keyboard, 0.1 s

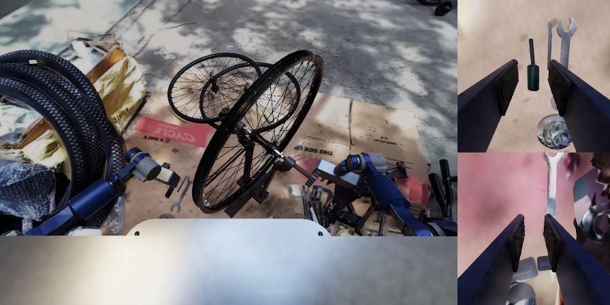R 442 899 424, 14 96 25, 87 0 -50, 21. L -251 837 388, 8 98 19, 92 0 -38, 33. Base. Camera 918, 0 84 54, 100 0 0

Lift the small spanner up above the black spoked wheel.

R> a3 w1 x1 L> x1
